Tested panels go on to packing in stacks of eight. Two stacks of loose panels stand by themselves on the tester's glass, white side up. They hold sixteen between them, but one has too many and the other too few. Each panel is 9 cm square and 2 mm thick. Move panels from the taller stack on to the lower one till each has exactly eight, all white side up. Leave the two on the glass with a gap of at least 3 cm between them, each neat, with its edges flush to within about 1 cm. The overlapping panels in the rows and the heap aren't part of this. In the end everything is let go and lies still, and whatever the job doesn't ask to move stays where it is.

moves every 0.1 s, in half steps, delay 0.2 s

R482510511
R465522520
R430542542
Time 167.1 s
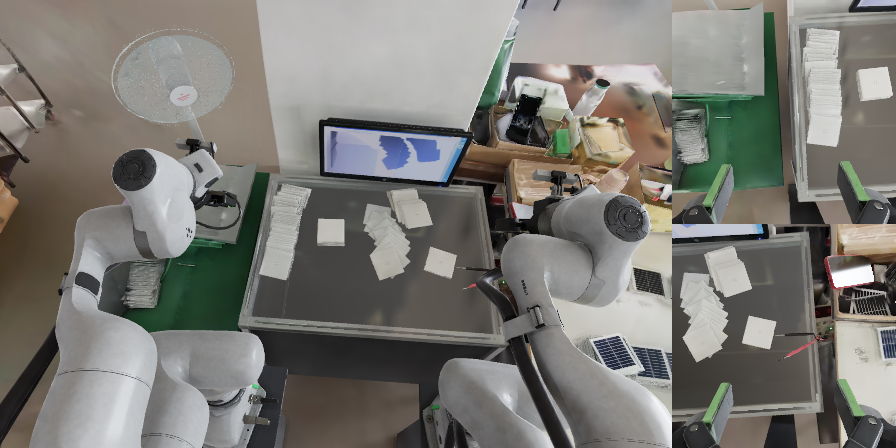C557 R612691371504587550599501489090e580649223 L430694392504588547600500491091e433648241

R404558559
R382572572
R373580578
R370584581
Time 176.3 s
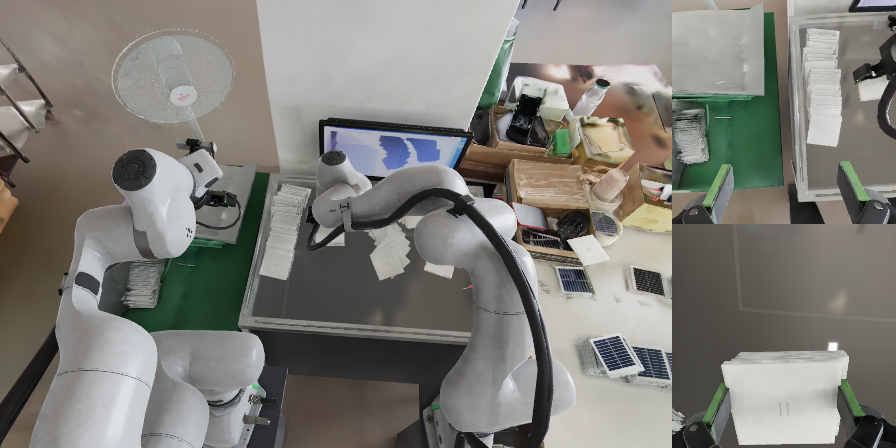C557 R502785431498600498600502499091e568661352 L430694392504588547600500491091e433648241

R505494493
R505494495
R507494495
R507494495
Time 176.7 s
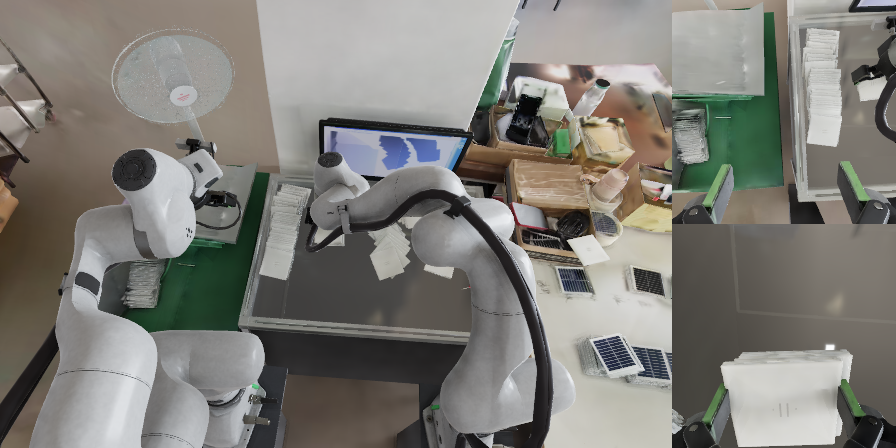C557 R502785431499600499600501499091e567661351 L430694392504588547600500491091e433648241

R507494495
R507494495
R507494495
R507494495
R505494495
R505494493
R505494493
R505494493
R505496493
R505496493
R503496493
R503498493
R501498496
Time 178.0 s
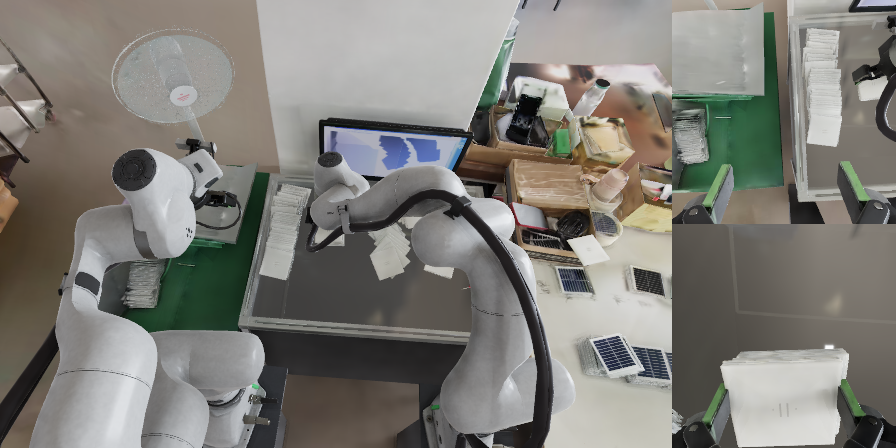C557 R502785431500600499600500499091e567660351 L430694392504588547600500491091e433648241

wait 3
R500494498
R500490498
R500484498
R500480498
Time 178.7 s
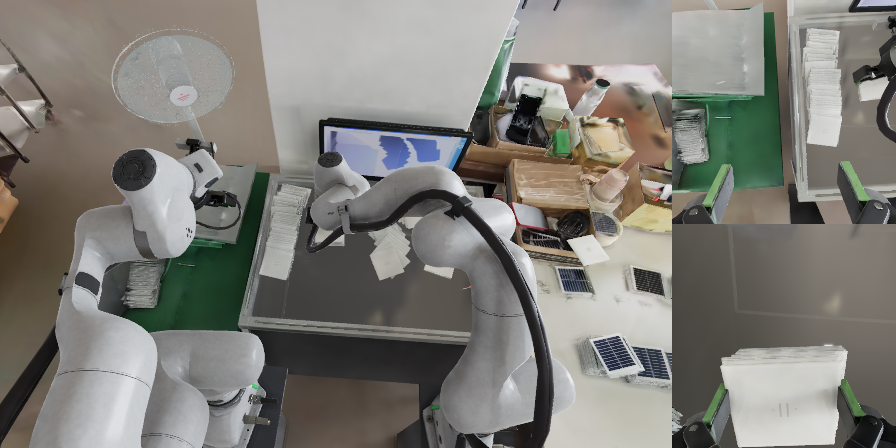C557 R502785430500600499600500499091e567659350 L430694392504588547600500491091e433648241

R502482500499502508500
R506486499501502516500
R510490498500502526500
R512492498500500535500
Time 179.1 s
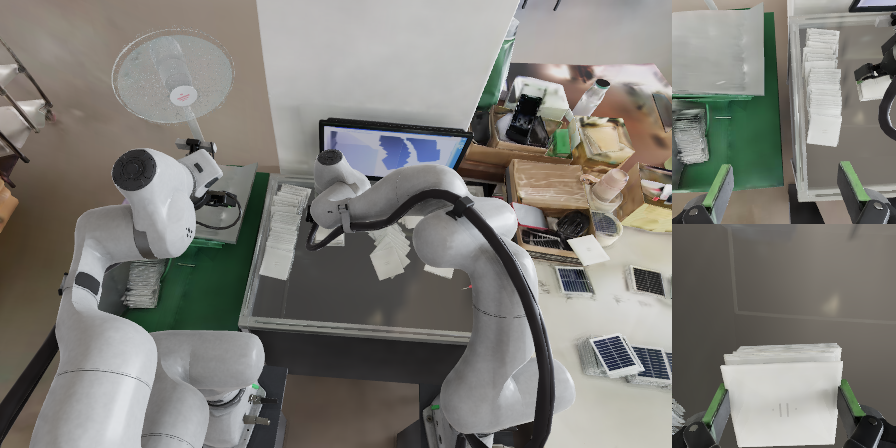C557 R503782431500600500600500498091e568658350 L430694392504588547600500491091e433648241

R512494496498498537500
R510494496500496536500
R501498496501496528500
R493500495502496522500
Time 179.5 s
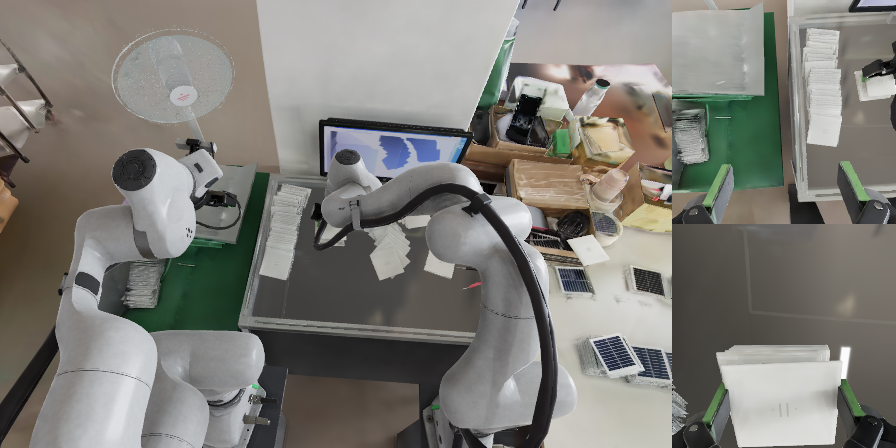C557 R505782431488599500599512497091e573656350 L430694392504588547600500491091e433648241

R485504496501498516500
R481506497500498512500
R482508501500498510500
R483510505502498510500
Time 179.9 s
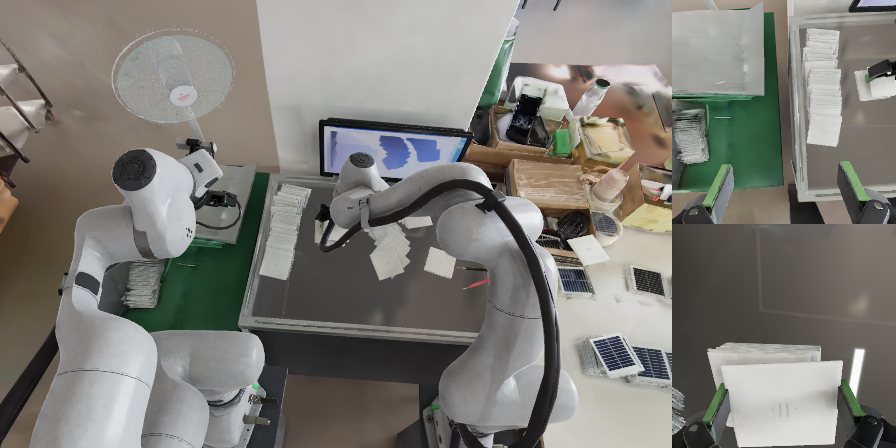C557 R507783430481598500598519497091e578655350 L430694392504588547600500491091e433648241

R483512507502498510500
R483514507502498510500
R483516509502498510500
R484516511502498510500
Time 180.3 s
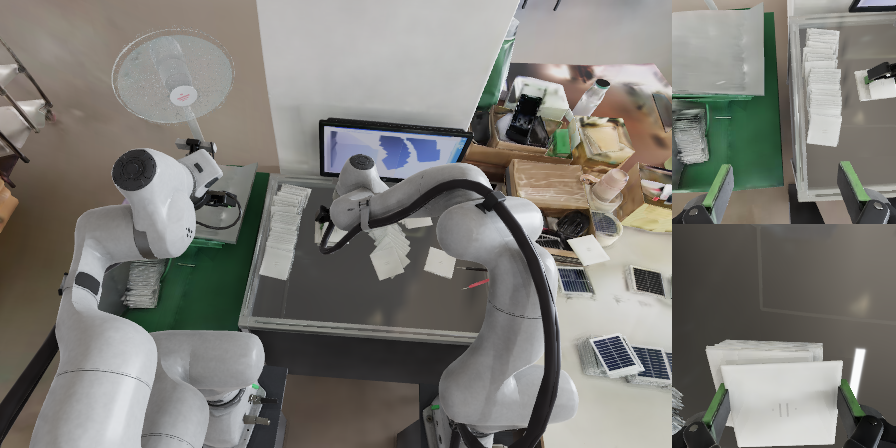C557 R507784429481598500598519497091e578655350 L430694392504588547600500491091e433648241

R486514513501498508500
R486514513501498508500
R486514513501498508500
R486514513501498508500
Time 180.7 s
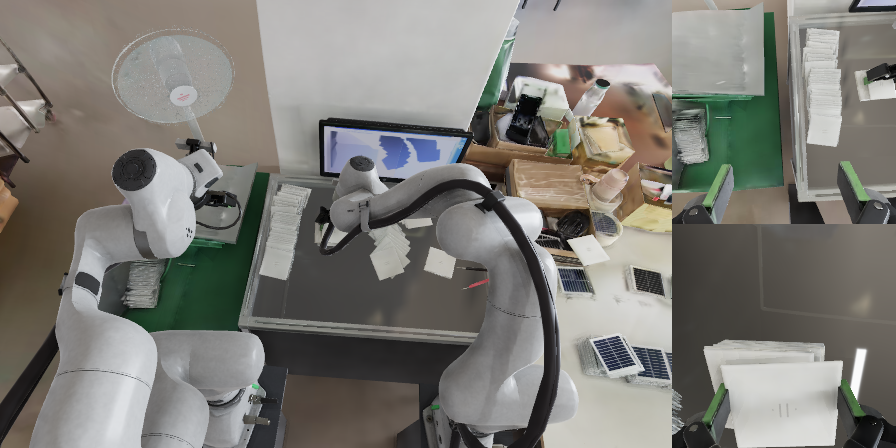C557 R506784429480598500598520497091e578656350 L430694392504588547600500491091e433648241

R486512513501498508500
R486512513501498508500
R488512512499498508500
R488510512499498508500
R488508512499500506500
R488504514501500506500
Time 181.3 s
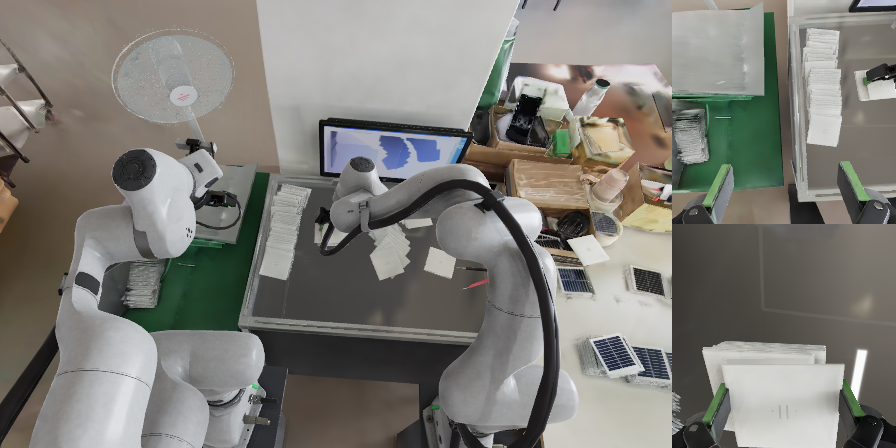C557 R506785429480598500598520498091e578656351 L430694392504588547600500491091e433648241

R489502516501500506500
R489500516501500506500
R488500514501500506500
R488500514501500506500
R488500514501500506500
R488500514501500506500
R488500514501500506500
R490502514
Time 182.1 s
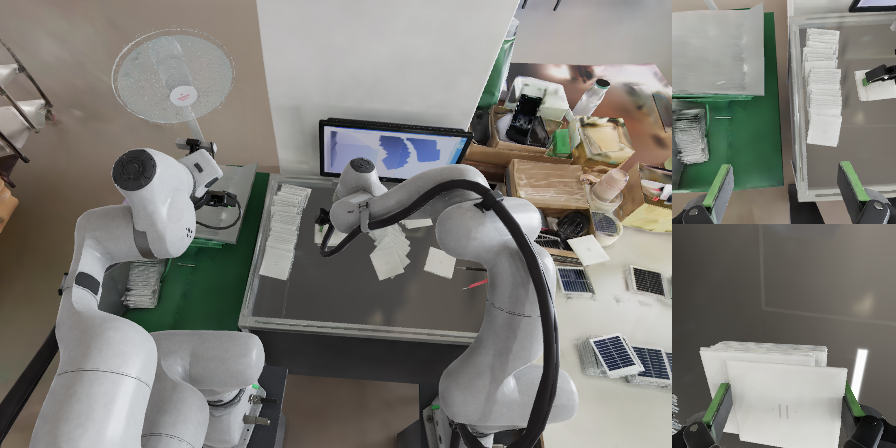C557 R506786429479598500598521498091e578657351 L430694392504588547600500491091e433648241

R491502510
R495502505
R496502503
R496500501
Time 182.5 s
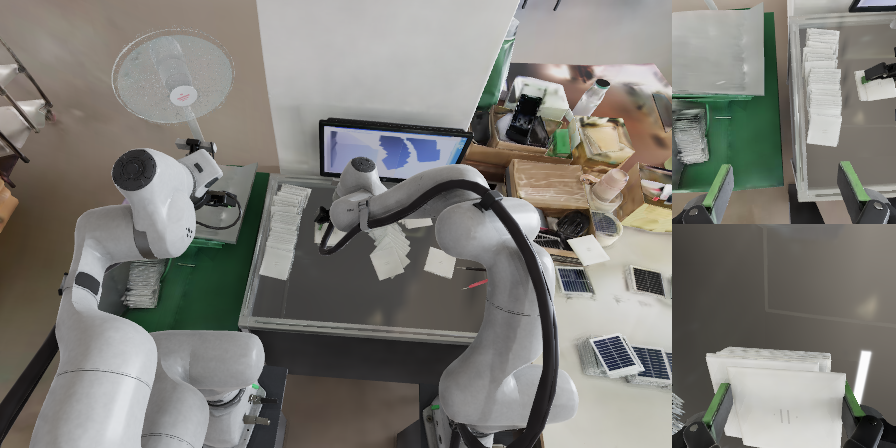C557 R505786430477597500597523498091e578658352 L430694392504588547600500491091e433648241

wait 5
R500496500500498500500
R504494499498496500500
R507490495497496496500
R509488490495496493500
R512488486492496487500
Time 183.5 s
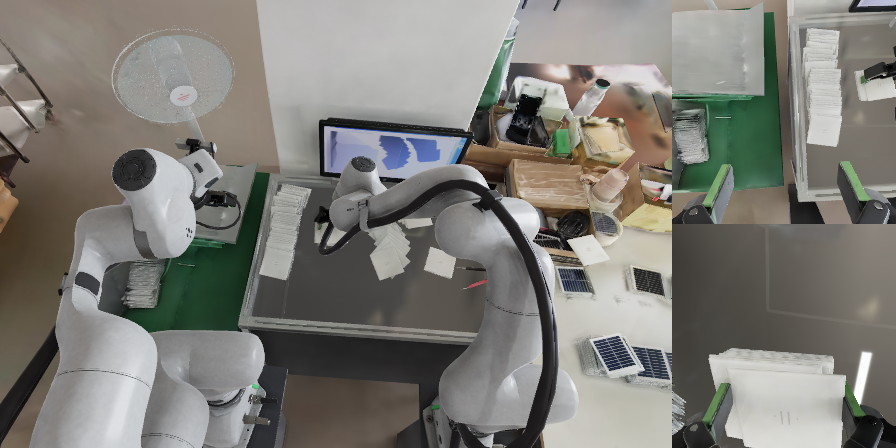C557 R505786431477597501597523499091e578658352 L430694392504588547600500491091e433648241

R515488481491498483500
R513486484493498481500
R516488485494498479500
R516488489496500478500
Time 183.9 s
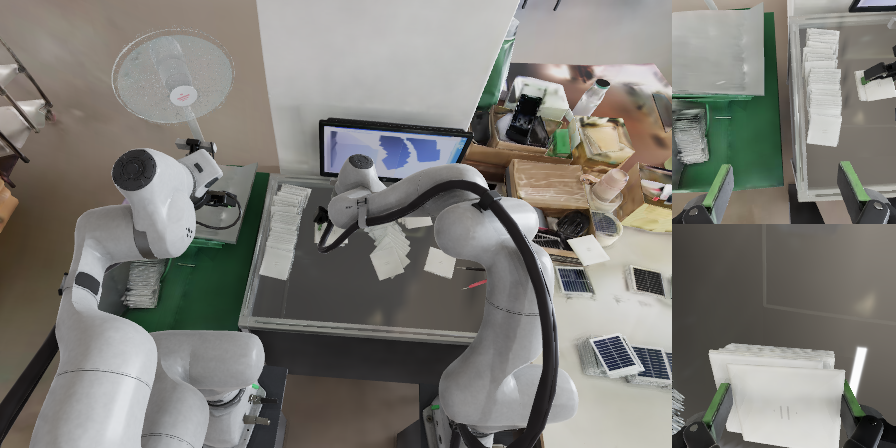C557 R505785429479598497598521500091e577658352 L430694392504588547600500491091e433648241

R519490493496502478500
R518490497499502480500
R516490499499502484500
R514492500502504486500
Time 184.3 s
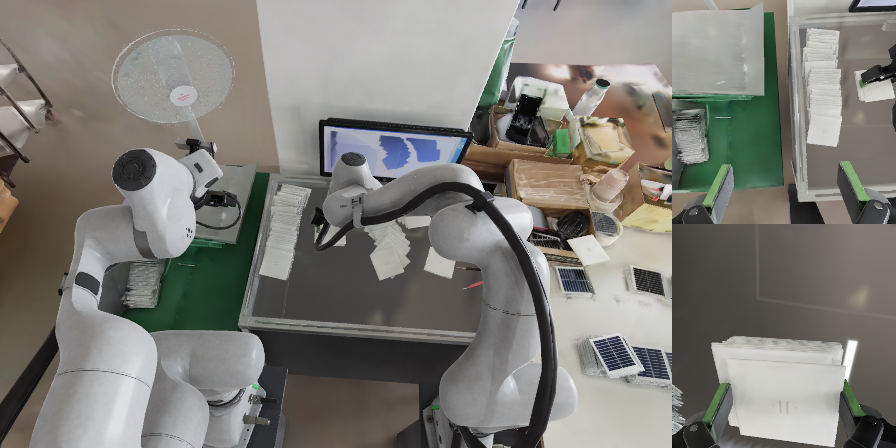C557 R504785428484599494599516501091e575658351 L430694392504588547600500491091e433648241

R512494500502504488500
R512494500502504488500
R510494500502502488500
R510494500502502488500
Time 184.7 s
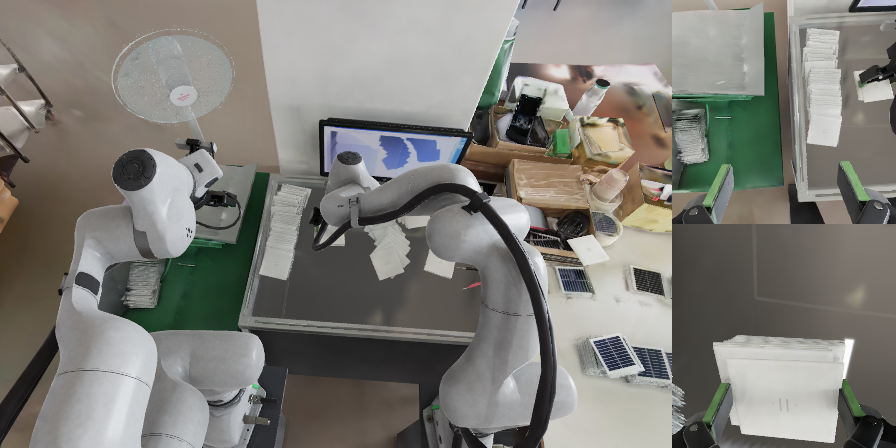C557 R503785428486599494599514501091e573658351 L430694392504588547600500491091e433648241

R510496500500502488500
R510496500500504488500
R511498502500504490500
R511498502502504489500
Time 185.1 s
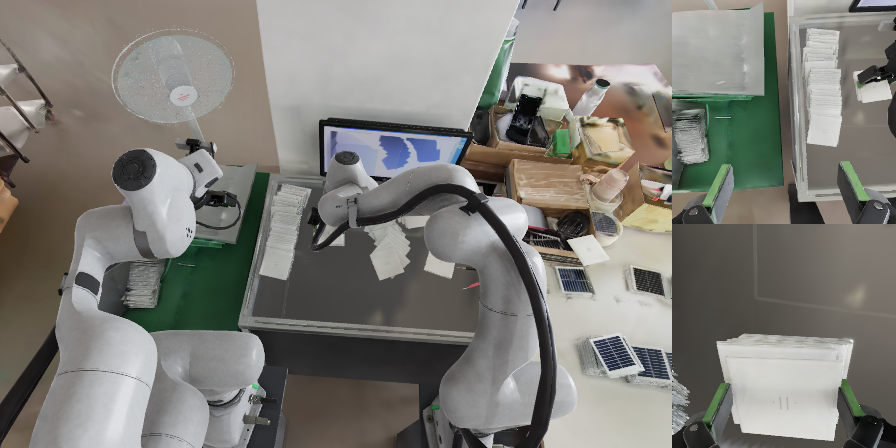C557 R502784427486599494599514501091e572658351 L430694392504588547600500491091e433648241

R511500502500502490500
R512500502500502490500
R512500502500502490500
R512502502500504490500
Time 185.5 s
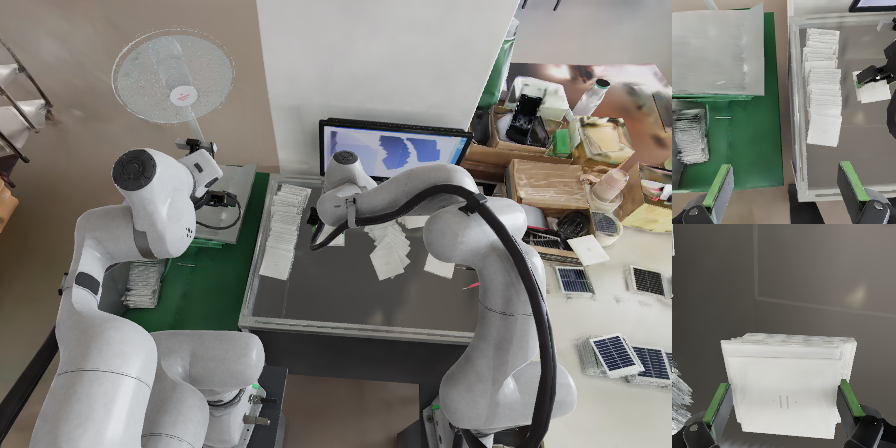C557 R501784427486599494599514501091e572658351 L430694392504588547600500491091e433648241

R514502502500504490500
R514502502500504490500
R514502502500502490500
R514502502500502490500
R516502501500502490500
R516502501500502490500
R516502501500502490500
R516502501502502489500
R516502501502502489500
R512500502501504492500
R511498502501504492500
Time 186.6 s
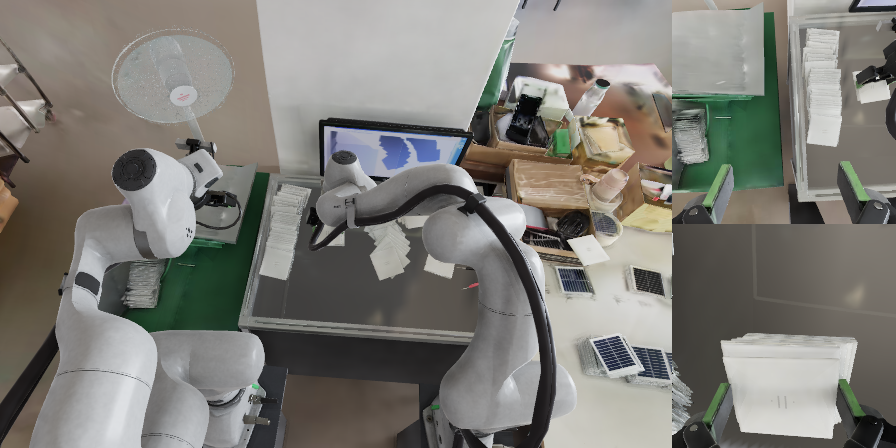C557 R501784427488599494599513501091e572658351 L430694392504588547600500491091e433648241

R512498502501502492500
R511498502501502494500
R510500500501502494500
R510500500501502494500
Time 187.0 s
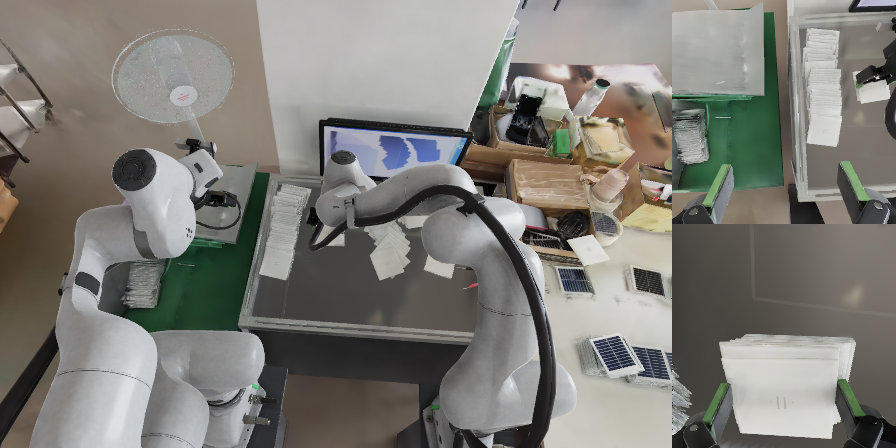C557 R501784427488599494599512501091e571658351 L430694392504588547600500491091e433648241

R512500500501502494500
R512500500501502494500
R510500500501502494500
R510500500501502494500
R510500500501502494500
R504498501501502496500
R498496502502502500500
R498496500
R498496500
R496496499502502498500
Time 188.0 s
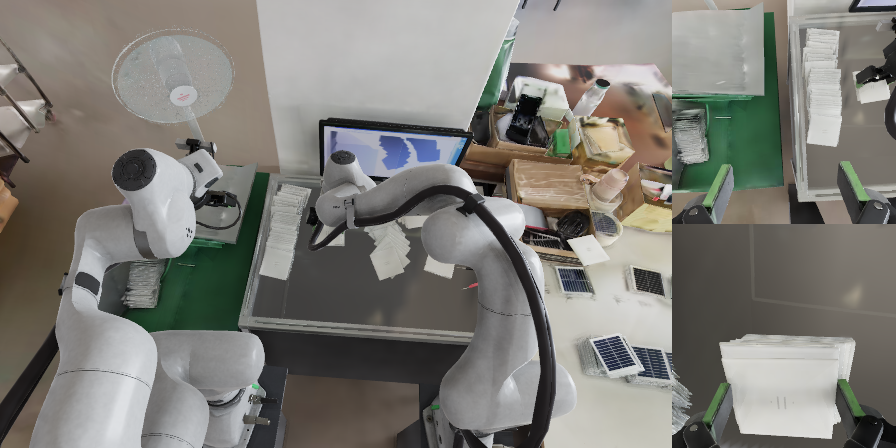C557 R501784427488599494599512501091e571658351 L430694392504588547600500491091e433648241

R494498499503502495500
R493498497503502493500
R498500498505502491500
R500500500505502491500
R502500500507502491500
R504500499507502491500
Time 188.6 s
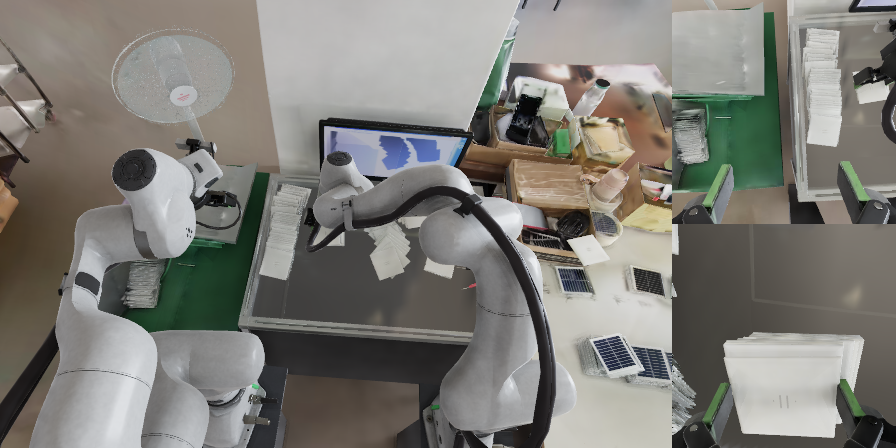C557 R499784427490599495599510501091e570658351 L430694392504588547600500491091e433648241

R506500497507502491500
R506500497507502491500
R506500497507502491500
R504498497507502491500
